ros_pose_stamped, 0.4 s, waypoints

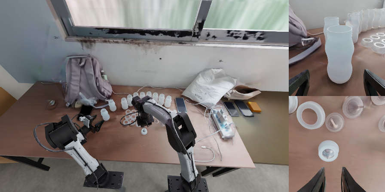R 301 17 77, 0 -3 -100, 33 -94 3, 24. L 345 358 59, 86 -50 -12, -51 -86 -1, 74. Camera -87 -3 799, 67 4 -74, 6 -100 0
right_pose: {position: {x: 0.3007, y: 0.0165, z: 0.0773}, orientation: {x: 0.986, y: 0.168, z: -0.005, w: 0.014}}
right_gripper: {position: 0.0243}
left_pose: {position: {x: 0.3454, y: 0.3580, z: 0.0589}, orientation: {x: 0.721, y: -0.199, z: 0.641, w: 0.170}}
left_gripper: {position: 0.0742}

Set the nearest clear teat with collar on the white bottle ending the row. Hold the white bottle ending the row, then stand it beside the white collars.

right_pose: {position: {x: 0.3011, y: 0.0264, z: 0.0690}, orientation: {x: 0.986, y: 0.168, z: -0.010, w: 0.007}}
right_gripper: {position: 0.0237}
left_pose: {position: {x: 0.3439, y: 0.3570, z: 0.0574}, orientation: {x: 0.709, y: -0.202, z: 0.648, w: 0.189}}
left_gripper: {position: 0.0736}
